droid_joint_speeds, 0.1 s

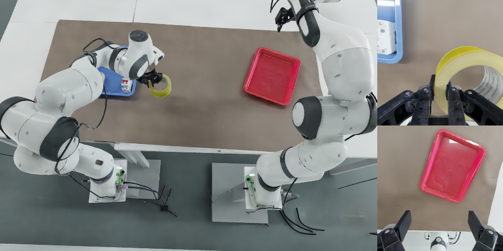R joints 0 0 -1 -86 -1 85 -1, 547 -411 386, -3 -1 -100, 2 -100 1, 88. L joints -18 -13 -15 -137 -3 124 -32, 405 194 135, -1 2 -100, 8 -100 -2, 19. Camera -183 -6 1142, 35 0 -94, 4 -100 2

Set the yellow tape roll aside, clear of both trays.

[0.00, 0.00, 0.00, 0.00, 0.00, 0.00, 0.00, 0.01, -0.14, -0.08, -0.18, -0.07, -0.07, 0.01, -0.26, 1.00]
